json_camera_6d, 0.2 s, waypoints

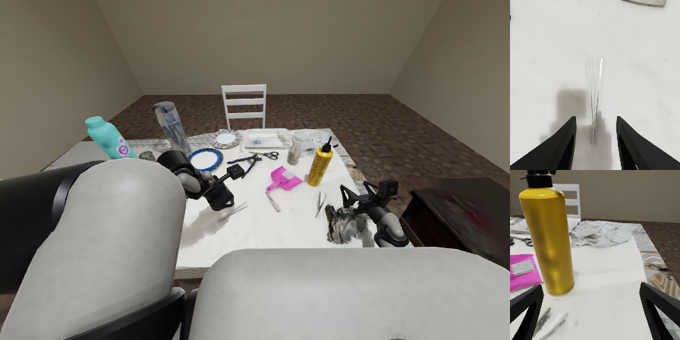R 357 58 555, -18 -65 74, 98 -14 11, 90. L -92 106 539, 34 47 81, 59 57 -57, 36. Base. Camera 557, -1 -69 -72
{"right": {"position": [0.357, 0.058, 0.555], "rotation": [-0.032, -0.748, -0.663, 0.984, -0.141, 0.111], "gripper": 0.090}, "left": {"position": [-0.092, 0.106, 0.539], "rotation": [0.732, -0.676, 0.081, 0.589, 0.569, -0.574], "gripper": 0.036}, "base": [0.000, 0.000, 0.000]}

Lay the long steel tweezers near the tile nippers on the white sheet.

{"right": {"position": [0.357, 0.058, 0.555], "rotation": [-0.032, -0.749, -0.662, 0.984, -0.141, 0.112], "gripper": 0.090}, "left": {"position": [-0.099, 0.094, 0.535], "rotation": [0.733, -0.677, 0.065, 0.591, 0.587, -0.553], "gripper": 0.036}, "base": [0.000, 0.000, 0.000]}
